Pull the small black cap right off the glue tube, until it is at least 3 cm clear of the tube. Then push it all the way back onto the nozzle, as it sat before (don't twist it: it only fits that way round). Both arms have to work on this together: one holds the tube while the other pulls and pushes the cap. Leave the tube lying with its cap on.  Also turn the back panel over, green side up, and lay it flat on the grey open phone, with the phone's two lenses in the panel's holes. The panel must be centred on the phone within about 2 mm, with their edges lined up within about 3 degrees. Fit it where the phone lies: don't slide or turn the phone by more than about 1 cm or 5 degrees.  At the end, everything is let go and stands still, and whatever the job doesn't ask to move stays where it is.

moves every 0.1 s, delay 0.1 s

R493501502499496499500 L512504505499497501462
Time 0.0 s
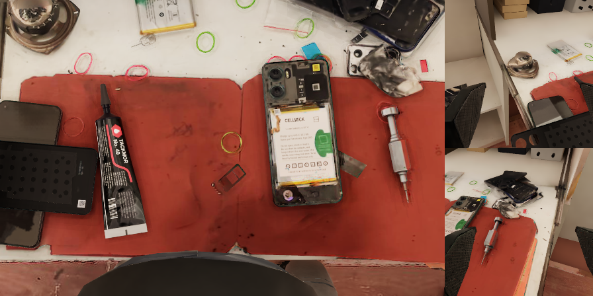C579 R566642267468530590594504533083e550644198 L428644286540530587591493460082e436651215

R485502504499491498500 L525508509499494502462
R480503506498488496500 L536511511497492504476
R478503507499487495500 L538512511495491505495
R477503507498486495500 L539512511494491505500
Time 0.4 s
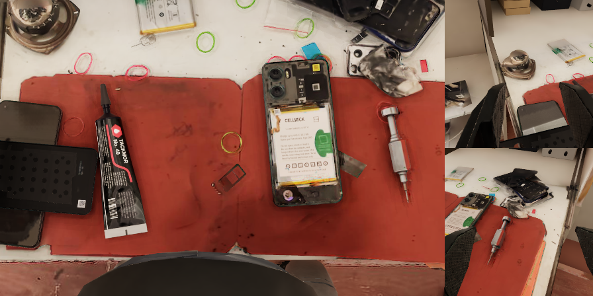C579 R562643268460532586591503541083e551644198 L436648288532533589595493468045e441653215

R484502505499490497500e509493499 L527508507496494503500
R482502505499489497500e510492499 L528510505494493503500
R477502506499487497500 L531514505491490503500
R477501507499487497500 L543513502490495500500
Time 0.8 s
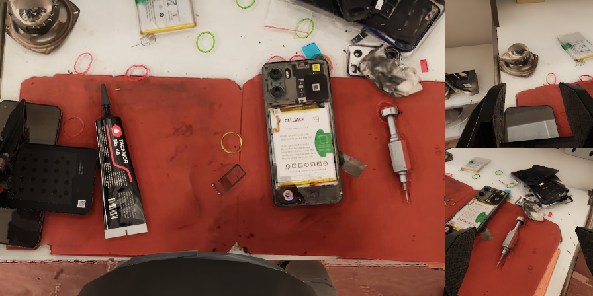C579 R555645270450536579585501553083e554642199 L443652291516541590598499483045e443654216

R474502507498485496500 L542513500489493499500
R474504507498485495500 L535515497487492501500
R479504506498487496500 L529513495488495501500
R481504505498489497500 L522515493487496502500e511505522
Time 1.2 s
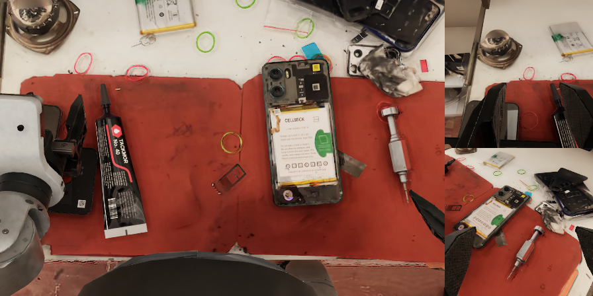C579 R547645273439540568574498567083e558641202 L456656293506551586600497494045e440654223

R482503505498489497500 L517514494488496502500e499499514
R483503505498490497500 L519512495489496500500
R486503504499492497500e510494508 L515509496491496501500
R491502502499495498500e507494504 L511506497494498501500e493496508
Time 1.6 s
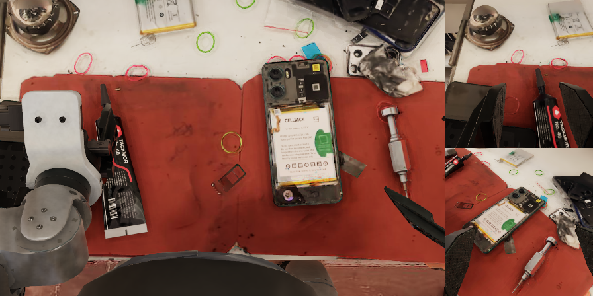C579 R541647275433544559565498576083e562641206 L461660291499562579600500502045e443655229

R491500502500495499500 L510505498495499500500e490495506
R492500502500495500500 L507503498496499500500
R493500502500495499500 L507503499496499500500
R494500502500496499500 L505503498496498500500
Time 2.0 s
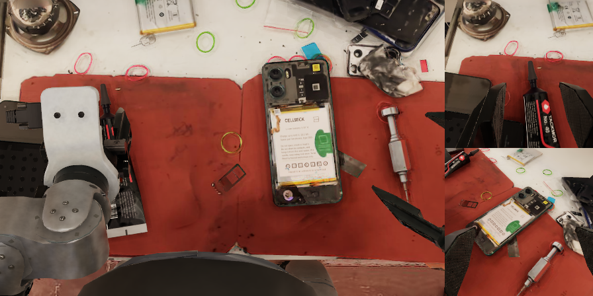C579 R538647275430546555561498579083e563640208 L464662290496566575600501504045e439653233

R494499503500496498500 L507504498496498499500
R494500503500496498500 L506504497496497499500
R496500502500497499500 L505503498497498499500
R498500501 L502503498
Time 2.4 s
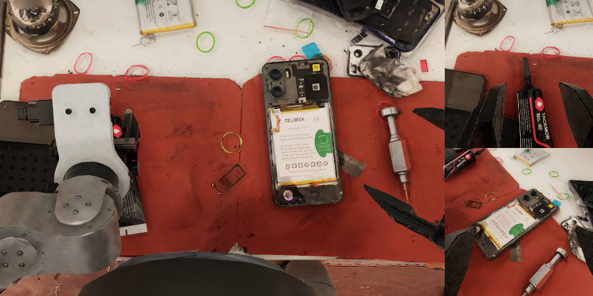C579 R535648276428547551557498582083e565639210 L465662290494569572600502506045e430645238

L501502498
R501498502 L498499501
R501498502 L497497502
L497497502
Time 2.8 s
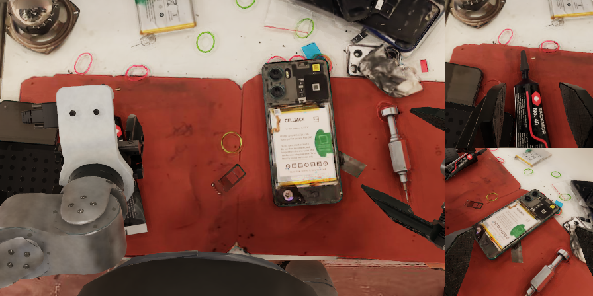C579 R535648276427547550556498583083e565639210 L466664289494571570600501507045e428643240

L498497502
L499498501
hold
hold
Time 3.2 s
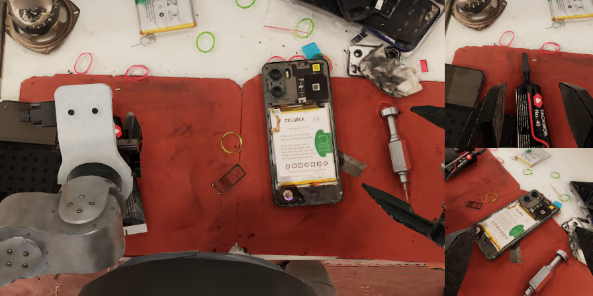C579 R535648276427547551556497583083e565639210 L466663289494571570600501507045e428642240

hold
L499509500499496500500
L498518499498493499500
L499523498499493499500
L503522497500496499500
L504516498
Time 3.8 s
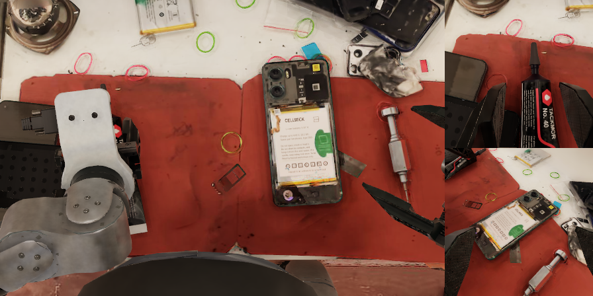C579 R535648276428547551556497583083e565639210 L464669289489572569599502514045e429644238

L504511498
L504506499
L505503499
L505502499499501498460
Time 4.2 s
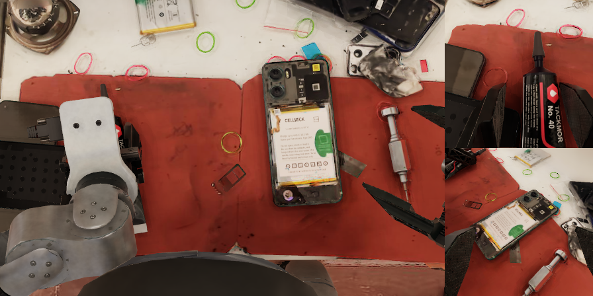C579 R535648276428547551556497583083e565639210 L464672288487571569599503515045e429646236

L505502499499501498460
L505502499499500498470
L504501499499500498471
L504501499499500498471
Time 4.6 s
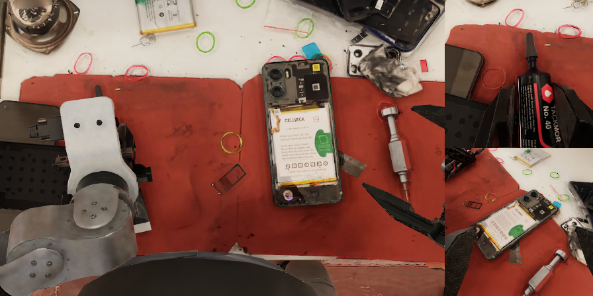C579 R535648276428547551556497583083e565639210 L464672288488571569599502515030e429646236

L503501499
R497500500500499499460 L502493500
R495501501500497499460 L502484502
R491502502499495499465 L503480504501508500490
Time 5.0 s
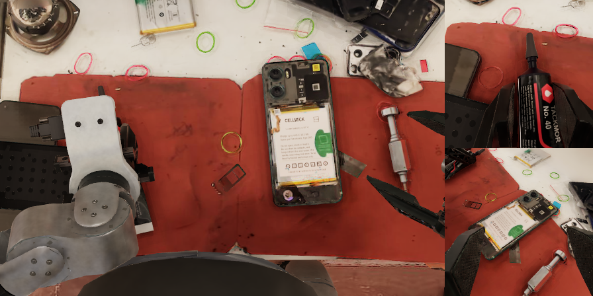C579 R535647277427547550555497583059e565639211 L465671288490572568599500515030e429645236

R488504502498493499483 L503482504501515500490
R487504502497493498494 L502487503501520502490
R487505502497493498500 L504488503501521501490
R487505502497493498500 L505489503501522501490
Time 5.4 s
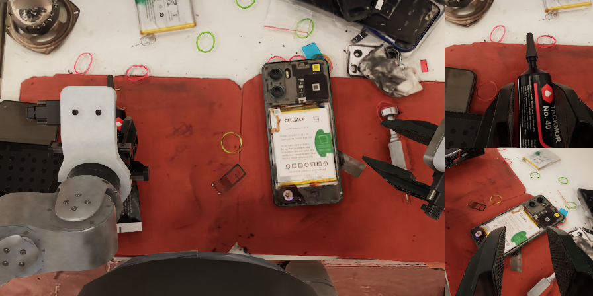C579 R531647278425549544548496587033e567638215 L467666289503572569600500496030e425640239

R488505502497493499500 L505489503501522501490
R488505502497493499500 L506489502501522501490
R488506502497493499500 L506490502501521501490
R488505502497493498500 L505492502501521502490
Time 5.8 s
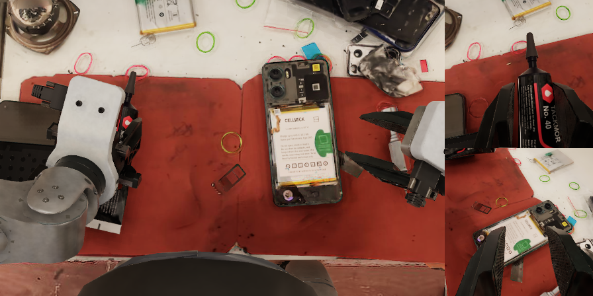C579 R527648279422551537540496591033e568638220 L471663289523572565595498468030e421633240

R488505502497493498500 L505492502501521502490
R488505502497493498500 L504492503502520503490
R488505501497493498500 L503493503502520503490
R488505501497493498500 L503494503502520503490
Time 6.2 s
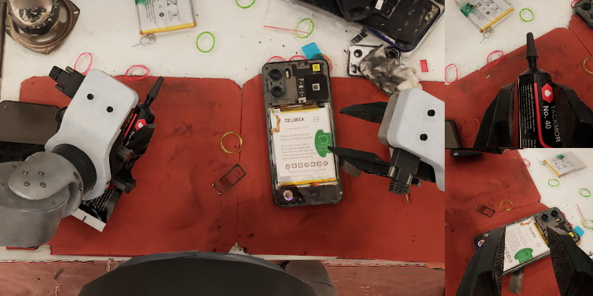C579 R523649281421554529532496595033e569637226 L476661288542572556582497443030e419628242

R488505502497493498500 L503494503502520503490
R488505502497493498500 L503494503503520503490
R488505502497493498500 L502494503503519503490
R488505502498493498500 L502495503502519503490
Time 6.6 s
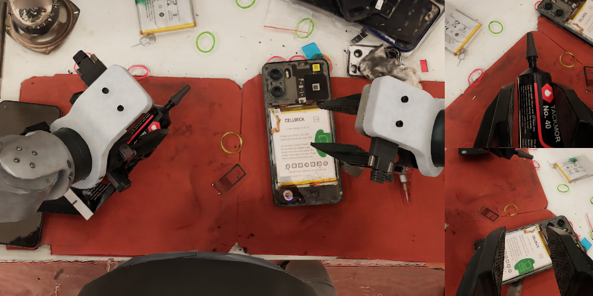C579 R519650282420556521523497597033e569636232 L481659287556571542563496422030e419626244

R488505502498493498500 L503496503502519503490
R488504502498493498500 L504497503502519503490
R488504502498493498500 L506497502502520502490
R488503502498493498500 L508495502502520501490
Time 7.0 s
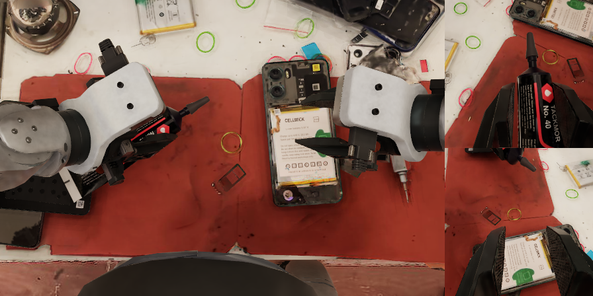C579 R515651283420558513515499599033e568636237 L484658286564572526540497408030e420624248

R488503502498493498500 L509495501502519500490
R491502502498495499500 L506496503502513500490
R492503501499496499500 L505497503502511500490
R492502501499496500500 L505496503502510500490
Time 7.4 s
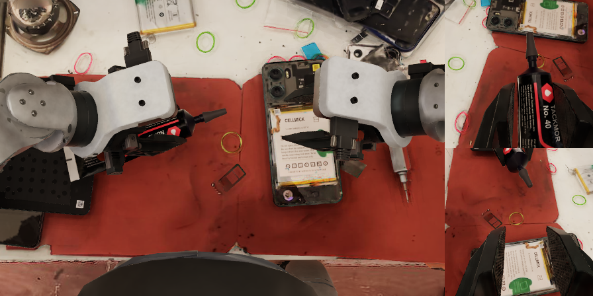C579 R512652284421561506508500600033e566635242 L488657285569572511519497402030e422623251

R492500502500496500500e499495509 L506495504503510500490
R493500502500496500500e499494509 L505496504503508499490
R493500501499496500500 L505496504503508499490
R492499501499496500500 L505495504503508499490
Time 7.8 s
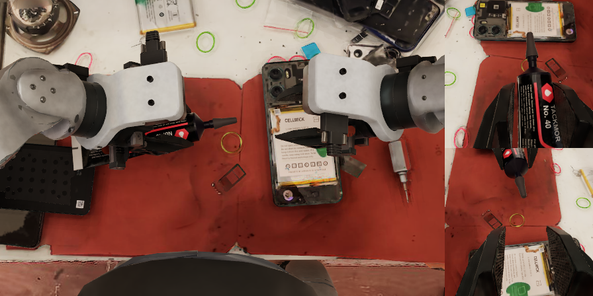C579 R510653284421562502504501600033e566634244 L490657284570572502506496400030e424623254

R493499501499496500500 L505494505503508500490
R494499500 L502495506503504500490
R496499501 L500496506
R497498501 L500496506
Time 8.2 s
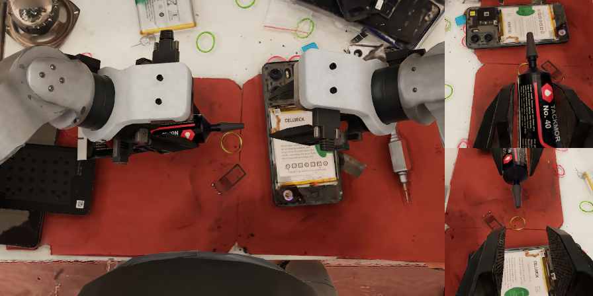C579 R508653285422562499501503600033e565633246 L491657283570572496497497400030e425623256

R498497501 L500496506
R497497501 L499496506
R497497501 L500496505
R498498501 L500496504
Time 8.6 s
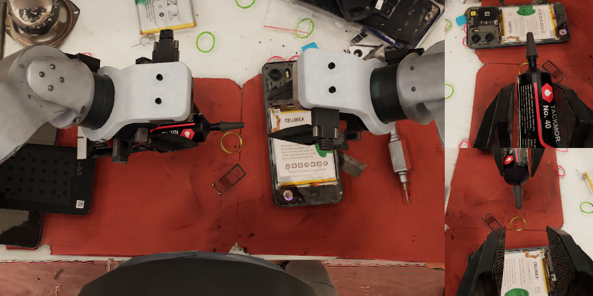C579 R508653285422562499500502600033e565633247 L491657284570571496497497400030e425622256

L500497503
L499499502
hold
hold
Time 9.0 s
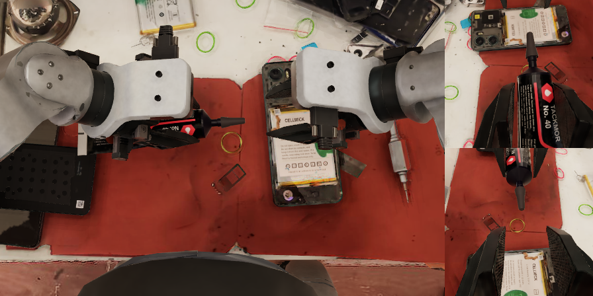C579 R508653285421562499500502600033e565633247 L492656285570571497498499400030e425622256

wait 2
R491504499500498500494
R482509498500495501494
R478510498500495500500
R479508498500497500500
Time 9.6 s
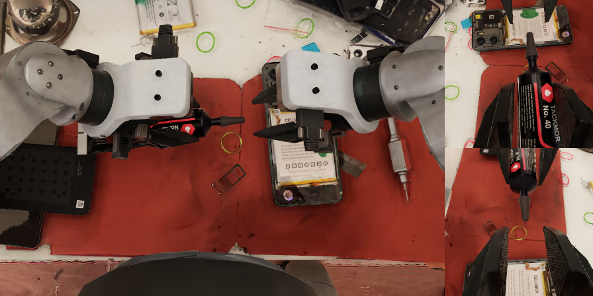C579 R503654284421561496496502600028e563634249 L492656285570571498498499400030e425622256

R484505498
R488504499
R494502499
R497501499
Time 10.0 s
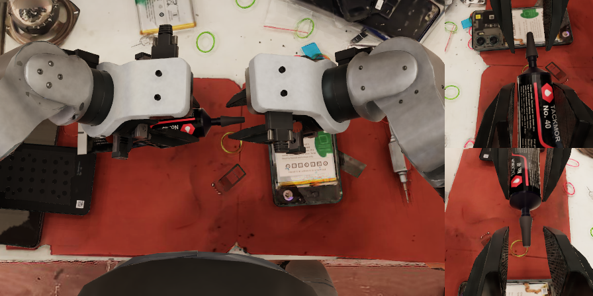C579 R498656284421561494494502600027e560636251 L492656285570571498498499400030e425622256

R499500499501500499473
R499500499501500499473
R500500499500500500488
R500500499500500500493
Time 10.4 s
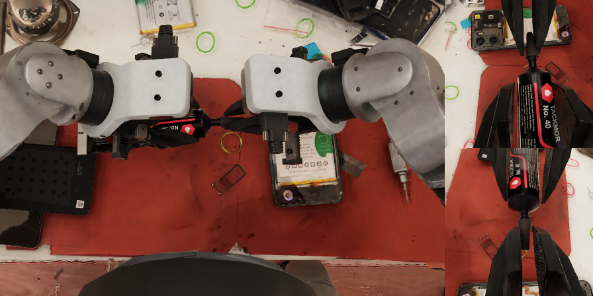C579 R498656284421561495495502600009e559636251 L492656285570571497497499400030e425622256

R500500500500500500493
R500500500500500500493
R502500500
R505500500
R509499501
R513499501
R512499502 L490501499
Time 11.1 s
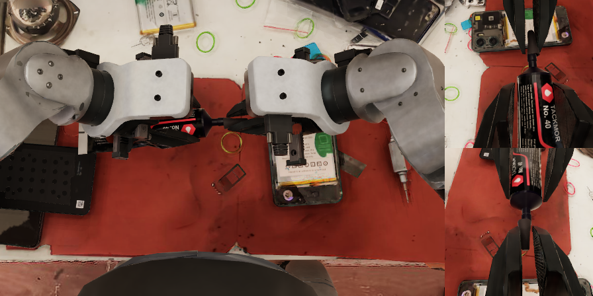C579 R499656284421562495494501600009e560636251 L492656285570571497497499400030e425622255

R508498502 L480502498
R503498506 L477501503
R502499509 L483499508
R501499511 L487499510
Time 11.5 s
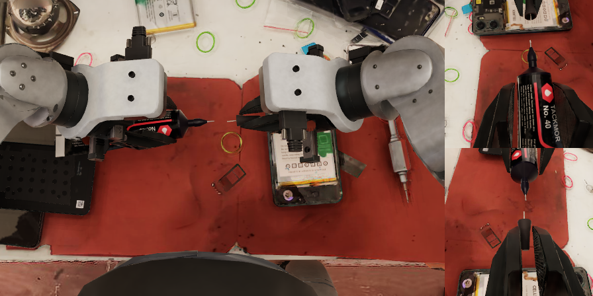C579 R502655285421562495495501600009e561635250 L485657285570571498499498400030e422621252

R500501509 L488500508
R500501507 L490500506
R500500506 L493500505
R500500505 L494500504
